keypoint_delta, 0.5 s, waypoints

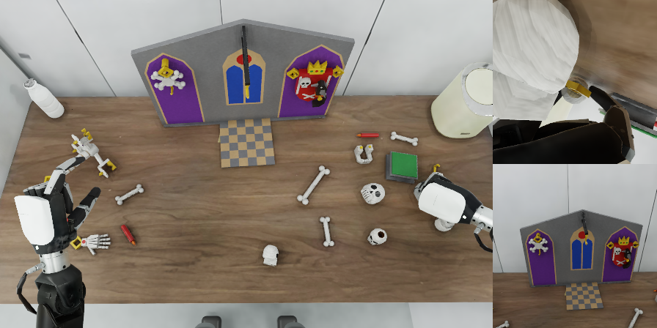R 501 827 310, 39 47 79, -89 40 20, 35, tips -10 127 179, -7 183 173, -12 129 110, -34 125 105, -51 127 109. L -318 618 247, 58 32 75, -9 -89 45, 69, tips 58 110 171, 54 201 164, 41 131 105, 62 128 97, 78 128 96. Camera 849, 0 91 41, 100 0 0

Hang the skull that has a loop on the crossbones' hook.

R493469505468516507530487493t500500500m500500500 L545506500504528490484506502t499505500i499495501
